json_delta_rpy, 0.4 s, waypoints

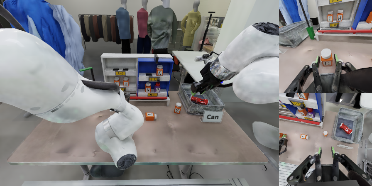R 441 -289 237, 47 8 -88, 24 -97 4, 42. L 460 128 32, 90 26 -34, 27 -96 0, 60. Camera -58 15 561, 83 -3 -55, -2 -100 2

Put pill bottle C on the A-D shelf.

{"right": {"position": {"x": 31.6, "y": 41.8, "z": 27.8}, "rotation": {"roll": 1.5, "pitch": -9.3, "yaw": -3.6}, "grip": 0.48}, "left": {"position": {"x": 2.1, "y": 1.3, "z": -0.5}, "rotation": {"roll": -0.1, "pitch": 0.0, "yaw": -0.1}, "grip": 0.00}}
